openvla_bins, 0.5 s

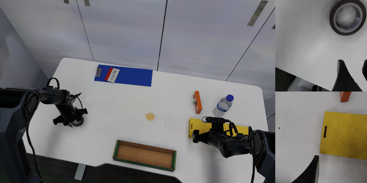R 302 193 898, -6 2 100, 100 5 6, 92. L -290 150 926, 1 59 81, 92 -32 22, 29. Camera 958, 0 -52 -85

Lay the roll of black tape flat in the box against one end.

157 109 139 164 123 123 255 98 112 136 139 116 115 77
